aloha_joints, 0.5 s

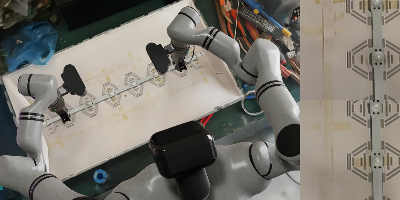R joints 63 106 -110 -49 -130 -87 117, 390 -138 43, 0 0 -100, 99 11 0, 13. L joints -39 -95 102 69 132 93 -122, 350 268 43, 0 0 -100, -100 -10 1, 13. Camera 15 89 1260, 23 -8 -97, -33 -94 0
[-0.681, -1.658, 1.778, 1.204, 2.296, 1.626, -2.138, 0.20, 1.095, 1.852, -1.926, -0.850, -2.269, -1.514, 2.042, 0.20]

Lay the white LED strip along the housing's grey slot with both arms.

[-0.680, -1.666, 1.783, 1.186, 2.302, 1.610, -2.129, 0.00, 1.093, 1.861, -1.928, -0.830, -2.273, -1.499, 2.034, 0.00]
